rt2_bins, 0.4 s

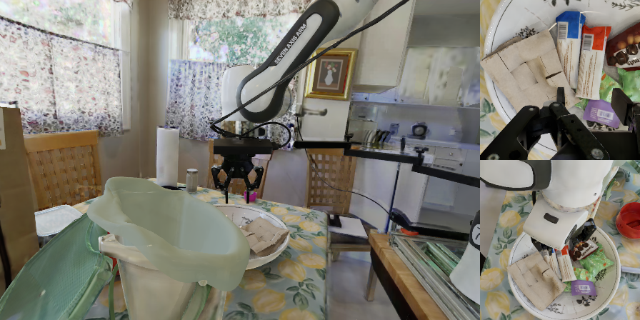R 516 -178 157, -7 -1 -100, 98 20 -7, 54. Camera 419 466 408, 15 -97 -21, -98 -17 8

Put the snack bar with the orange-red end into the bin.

0 133 123 107 127 129 120 99
